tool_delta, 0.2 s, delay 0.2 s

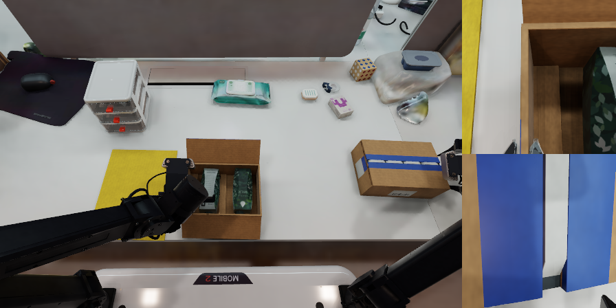R 622 657 329, -27 90 34, 3 -34 94, 88. L -121 642 263, 1 75 66, 100 0 -2, 4. Camera 704, 0 86 50, 100 -1 0

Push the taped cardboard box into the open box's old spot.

R519501508500500500500 L500500500500500500496
